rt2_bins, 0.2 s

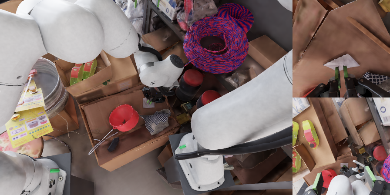R 538 -170 304, 10 -1 -99, 0 -100 1, 87. L 314 -181 -109, 3 22 -98, -55 -81 -20, 11. Camera -106 -7 718, 47 -17 -87, -19 -98 9

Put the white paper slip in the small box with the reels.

0 128 128 128 128 128 128 0 129 128 128 127 119 83 139
